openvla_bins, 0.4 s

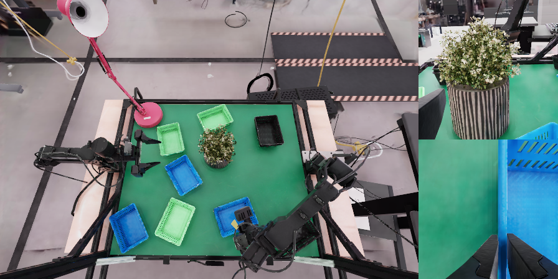R 122 356 777, -37 28 88, -31 -94 16, 5. L -199 50 771, 100 -5 1, 5 93 -36, 79. Camera 922, -1 -40 -92

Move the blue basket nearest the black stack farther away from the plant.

128 130 133 128 128 128 0 128 128 128 128 128 128 255
